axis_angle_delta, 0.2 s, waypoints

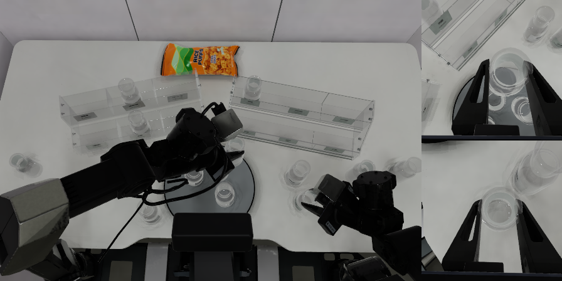R 163 -217 81, 41 57 -72, 82 -57 2, 34. L 241 -40 203, 38 -68 -62, -86 -51 2, 35. Camera 0 -1 865, 36 2 -93, 3 -100 -1

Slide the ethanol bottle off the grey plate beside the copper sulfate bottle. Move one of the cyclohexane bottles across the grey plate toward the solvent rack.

right position: 2.7 -4.7 -0.6; rotation: 0.08 0.01 1.00 13.4; gripper: 2.0
left position: -2.8 -8.1 -8.0; rotation: 0.41 0.53 0.74 1.2; gripper: 2.0
